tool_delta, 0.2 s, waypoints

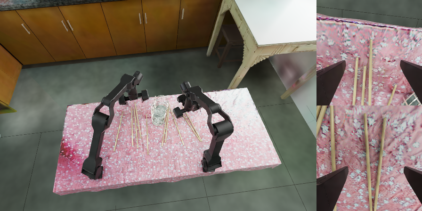R 177 941 450, 1 100 -1, 90 0 43, 86. L -157 944 527, 0 100 -1, 97 0 23, 86. Camera 989, 0 88 47, 100 1 0

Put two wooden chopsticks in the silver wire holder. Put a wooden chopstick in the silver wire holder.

R498500502500499499500 L500500500500500500500
